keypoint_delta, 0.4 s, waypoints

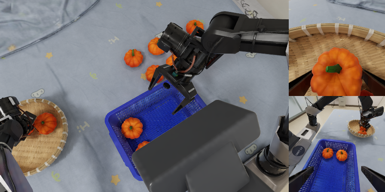R 55 510 192, -43 83 -37, -66 -1 75, 94. L -464 717 151, -45 87 21, 42 0 91, 78. Camera 747, 0 93 37, 100 0 0

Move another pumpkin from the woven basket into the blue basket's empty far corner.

R500500500503500497497500503 L502501501483502460518501536
